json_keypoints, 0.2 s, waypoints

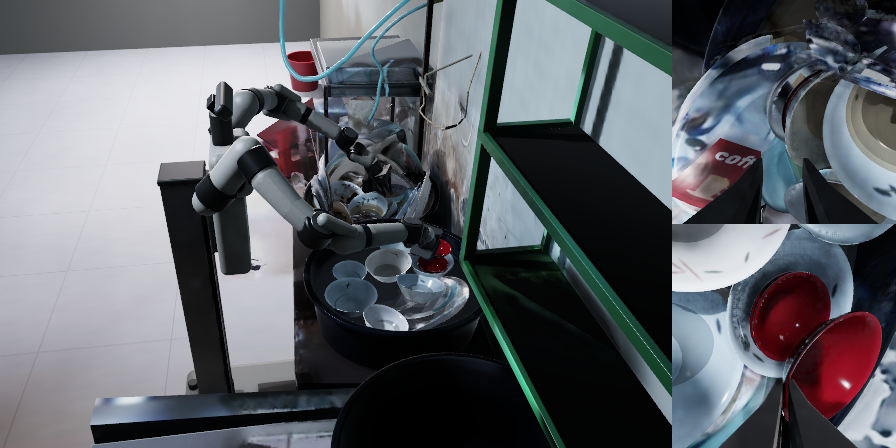R 579 -99 228, 32 40 -86, 55 67 51, 4. L 525 289 218, 47 -16 -87, -76 44 -48, 25. Camera 99 -1529 1352, 11 82 -56, 99 -13 0
{"right": {"points": [541.1, -146.8, 331.7, 572.7, -107.1, 222.4, 585.7, -91.3, 234.5]}, "left": {"points": [468.9, 307.4, 322.6, 507.8, 298.5, 207.2, 541.7, 279.0, 228.8]}}

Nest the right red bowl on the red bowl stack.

{"right": {"points": [543.2, -137.7, 326.1, 577.7, -94.5, 219.1, 588.0, -81.1, 229.8]}, "left": {"points": [471.4, 307.7, 314.0, 509.4, 299.5, 198.2, 544.1, 279.5, 220.0]}}
